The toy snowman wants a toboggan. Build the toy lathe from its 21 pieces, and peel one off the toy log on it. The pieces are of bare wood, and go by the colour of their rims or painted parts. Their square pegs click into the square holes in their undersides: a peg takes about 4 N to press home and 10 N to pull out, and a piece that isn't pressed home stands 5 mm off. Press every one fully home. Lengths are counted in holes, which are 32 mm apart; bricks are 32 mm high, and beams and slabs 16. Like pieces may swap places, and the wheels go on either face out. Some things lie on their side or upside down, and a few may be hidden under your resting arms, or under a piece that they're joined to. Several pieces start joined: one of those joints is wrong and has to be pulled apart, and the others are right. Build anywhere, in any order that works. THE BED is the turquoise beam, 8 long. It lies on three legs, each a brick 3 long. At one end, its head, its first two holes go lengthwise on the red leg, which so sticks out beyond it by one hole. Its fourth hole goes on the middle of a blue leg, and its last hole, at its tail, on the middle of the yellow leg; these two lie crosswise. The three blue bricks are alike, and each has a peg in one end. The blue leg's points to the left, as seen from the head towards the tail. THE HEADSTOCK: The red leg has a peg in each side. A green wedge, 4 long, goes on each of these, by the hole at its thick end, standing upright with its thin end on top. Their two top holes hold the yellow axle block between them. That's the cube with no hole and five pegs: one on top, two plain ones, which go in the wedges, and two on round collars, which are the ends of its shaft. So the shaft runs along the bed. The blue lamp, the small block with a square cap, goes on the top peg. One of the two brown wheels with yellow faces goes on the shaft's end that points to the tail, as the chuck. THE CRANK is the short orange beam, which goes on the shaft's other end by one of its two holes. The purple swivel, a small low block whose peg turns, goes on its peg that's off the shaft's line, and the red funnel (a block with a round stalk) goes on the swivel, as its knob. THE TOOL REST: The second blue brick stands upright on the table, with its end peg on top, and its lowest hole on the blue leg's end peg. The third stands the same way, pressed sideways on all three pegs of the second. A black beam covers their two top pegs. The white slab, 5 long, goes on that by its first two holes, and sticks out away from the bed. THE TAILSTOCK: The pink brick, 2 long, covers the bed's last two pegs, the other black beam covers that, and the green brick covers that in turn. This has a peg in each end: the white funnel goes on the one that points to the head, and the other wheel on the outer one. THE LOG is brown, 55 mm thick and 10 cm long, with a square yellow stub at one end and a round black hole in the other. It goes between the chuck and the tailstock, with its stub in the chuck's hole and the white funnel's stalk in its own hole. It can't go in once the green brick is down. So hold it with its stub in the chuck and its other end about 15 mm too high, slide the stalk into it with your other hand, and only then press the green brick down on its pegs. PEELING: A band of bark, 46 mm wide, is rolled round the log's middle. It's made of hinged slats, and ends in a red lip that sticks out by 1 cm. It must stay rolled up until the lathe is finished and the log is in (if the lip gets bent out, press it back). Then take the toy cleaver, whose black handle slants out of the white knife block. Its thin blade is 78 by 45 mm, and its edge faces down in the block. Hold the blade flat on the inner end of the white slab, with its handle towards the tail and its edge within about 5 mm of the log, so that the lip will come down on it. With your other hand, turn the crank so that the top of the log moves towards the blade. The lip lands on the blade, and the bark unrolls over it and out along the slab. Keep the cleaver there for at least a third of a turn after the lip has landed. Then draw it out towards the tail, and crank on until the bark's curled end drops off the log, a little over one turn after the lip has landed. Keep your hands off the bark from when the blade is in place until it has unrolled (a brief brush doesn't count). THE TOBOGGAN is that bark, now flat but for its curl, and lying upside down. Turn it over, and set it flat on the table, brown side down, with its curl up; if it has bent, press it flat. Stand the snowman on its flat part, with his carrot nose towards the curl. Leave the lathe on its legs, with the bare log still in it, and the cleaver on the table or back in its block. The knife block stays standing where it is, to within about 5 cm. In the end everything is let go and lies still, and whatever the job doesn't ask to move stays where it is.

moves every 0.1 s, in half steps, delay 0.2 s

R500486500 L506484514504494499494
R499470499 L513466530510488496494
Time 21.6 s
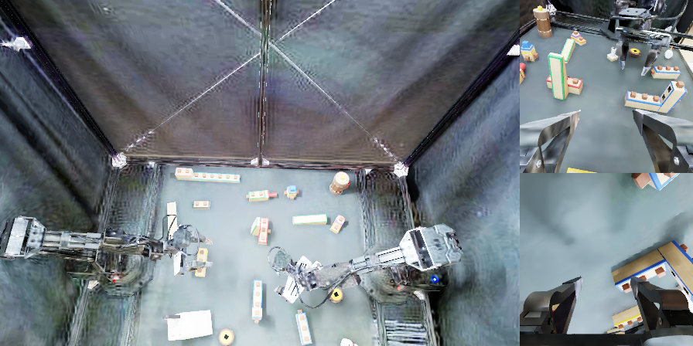C564 R524801294450587507449478417062 L467775313589546501492513599061

R496442501 L518434552516478493500
R490418499 L521408567520470492500
R491398503500500506494 L511398568517468497500
R497392506501498504494 L500398565514468503500
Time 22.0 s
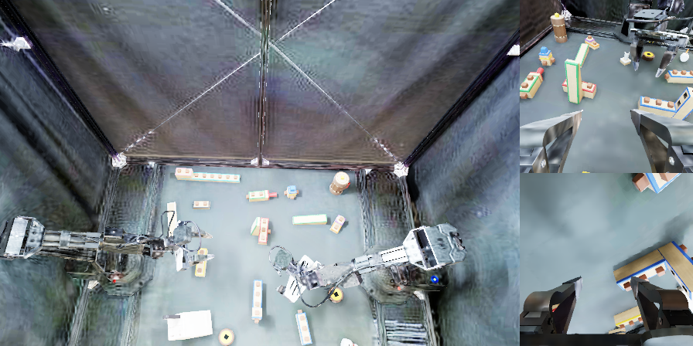C564 R526797294453588508449480416062 L468770320588546513483506598056

R531386526507488496500 L484406547506472511500
R562384543514478489500 L474414531501478516500
R589388547513472485500 L465424507496488521500
R602396540511468483500 L459432490493496524500
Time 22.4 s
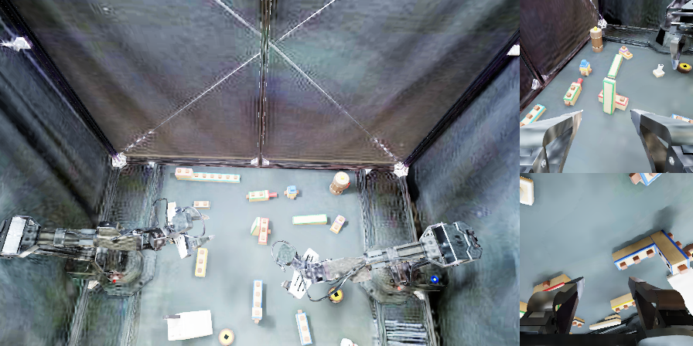C564 R530781297455589509454485413056 L467757331580549533465494593056

R607404526507464484500 L449438466487508527500
R609412516506462486500 L445440450486518528500
R596426506503464489500 L438440435484530527500
R585436501500468492500 L435440426483536525500
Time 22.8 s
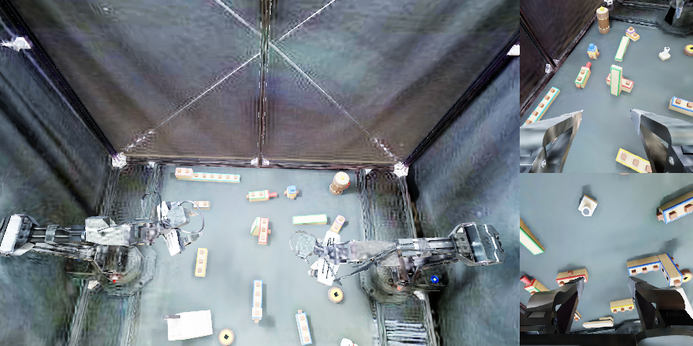C564 R549765304465593507473497404056 L459748329569565532465491593056

R565452498500474494500 L438442426484538521500
R551462495499480496500 L444444432487538515500
R527476496499490499500 L457452445490534510500
R506482497 L465460456491528506500
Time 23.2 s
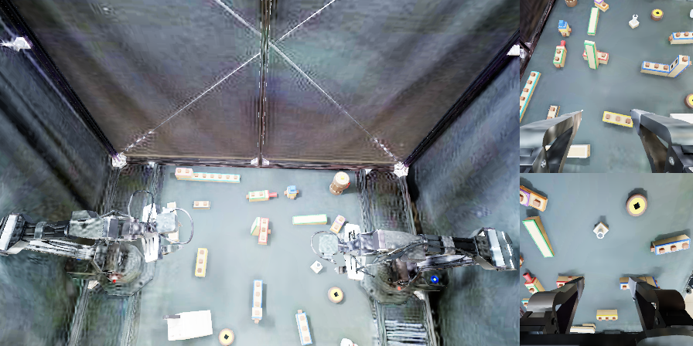C564 R565756304471596502493500400056 L447741317560580512487495599056

R494486500 L482470473494516500500
R493488499 L493478487497506497500
R493490499 L500482497
R493490499 L503484497
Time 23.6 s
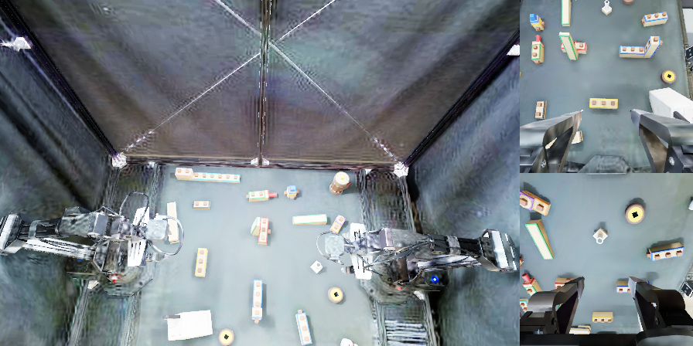C564 R568755304471596501496499400056 L442738310555583500501499600056

R493490499 L504484499
R492490497 L504484499
R493490499 L504484499
R492490500 L503484500
R493490499 L503484500
R492490497 L503488500
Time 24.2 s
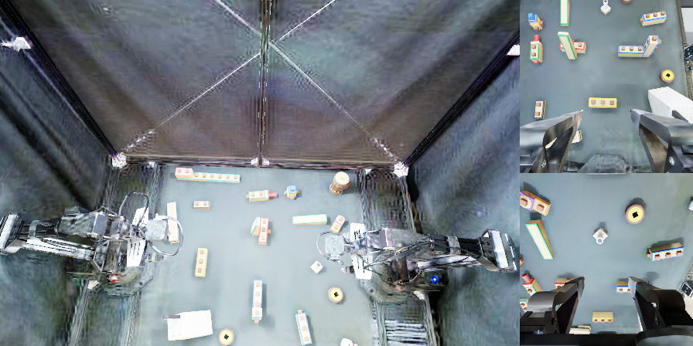C564 R568755304471596501496499400056 L442737310555583500502499600056

R492490497 L501488499
R493490499 L501488499
R493490499 L501492499
R492490497 L501494499
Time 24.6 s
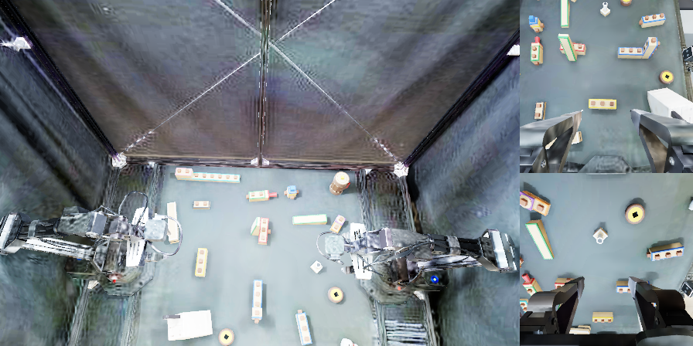C564 R568755304471596501496499400056 L442737310556583499502499600056

R492490497 L503494500
R493490499 L501494499
R493490499 L501494499
R493490499 L500494500
R493490499 L501494499
R493490499 L501494499
R492490497 L501494499
R492490500 L501494499
R493492499 L501494499
R494494497 L501494499
R496494499 L501494499
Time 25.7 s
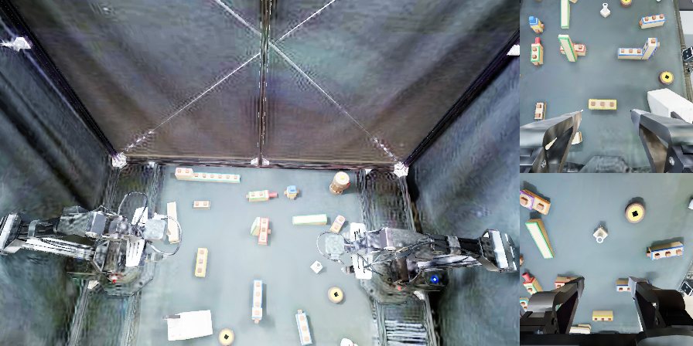C564 R567754304471596501496499400056 L442736310556583499502499600056

R496494499 L501494499
R494494500 L518496513503492494500
R494494500 L535498530506486492500
R494494500 L563500556510474487500
R494494497 L581506580514464486500
R494494497 L591510601518460485500
R496496499 L595512614521460482500
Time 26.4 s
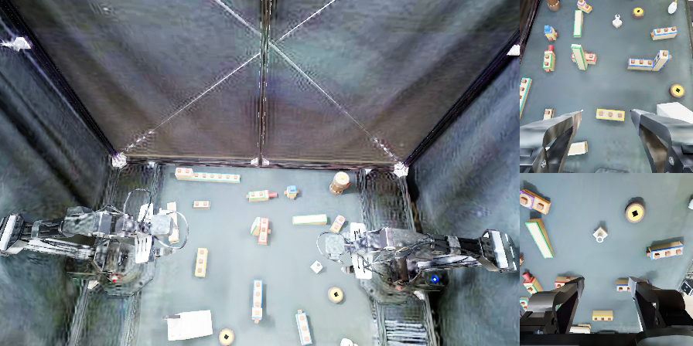C564 R567754304471596501496499400056 L449736316561579508492495600056

R496498499 L593516622526462480500
R496498499 L588516626528466480500
R496498499 L585520626528474480500
R496498499 L581524628528478480500
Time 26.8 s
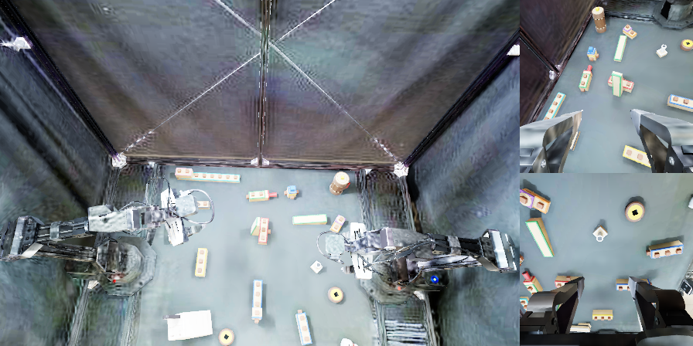C564 R567754304470596501496499400056 L466737335565569533468485594056

R496498499 L577534626527484482500
R496498499 L574540624527490485500
R496498499 L570554614524500487500
R496498499 L566568607521508490500
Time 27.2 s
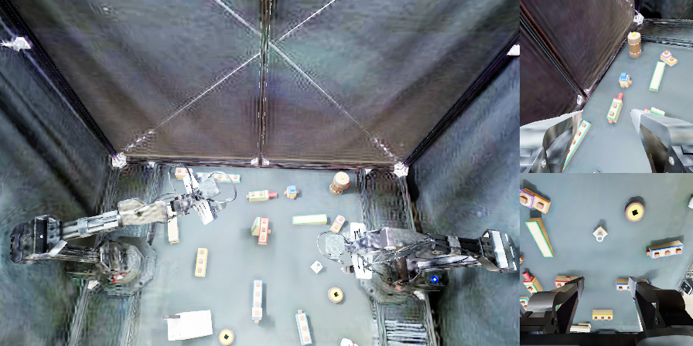C564 R567754304470596501496499400056 L481741357567554551454475585056

R496498499 L556588588513516493500
R496498499 L545602574504520496500
R496498499 L529618553493526499500
R496498499 L518630538486530500500
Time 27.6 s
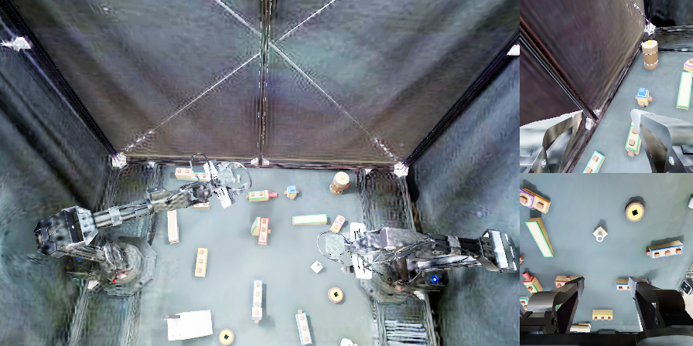C564 R567754304470596501496499400056 L493754374572545553457469585056

R496498499 L500640517476532504500
R496498499 L486646500470534507500
R496498499 L473640481465534507500
R496498499 L463630471459530507500
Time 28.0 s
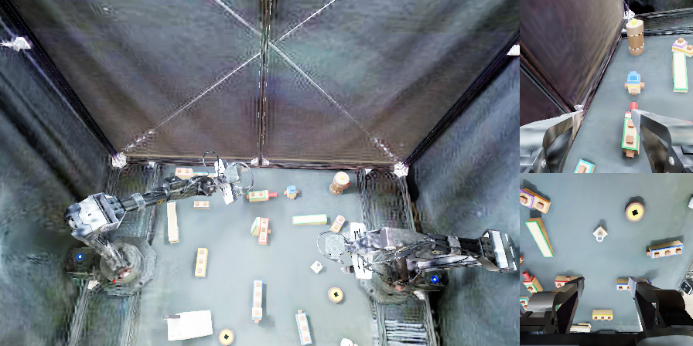C564 R567754304470596501496499400056 L497778381580550534474478594056

R496498499 L479592476469518505500
R496498499 L497558483482510504500
R496498499 L511526492492504500500
R496498499 L520506497
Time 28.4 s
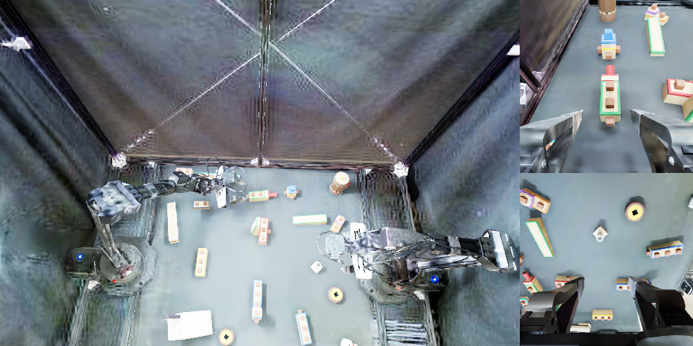C564 R567754304470596501496499400056 L493800377581558510490497599056

L516494502
L511488500
L507484501
L504482501
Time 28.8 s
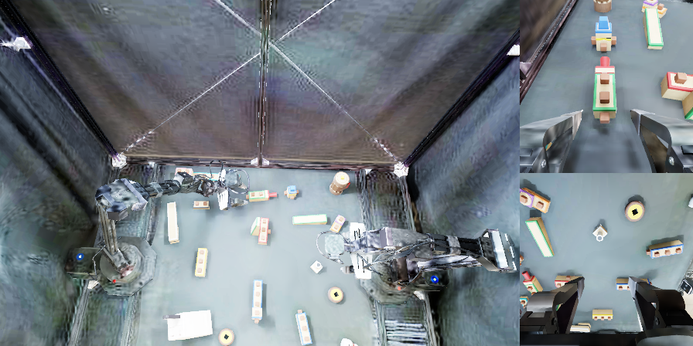C564 R567753304470596501496499400056 L495805376580559507491500600056

L504482501
L504482501
L504482501
L504482501
L506482500
L504482501
L504484501
L504484501
L504486501
L504486501
L504486501
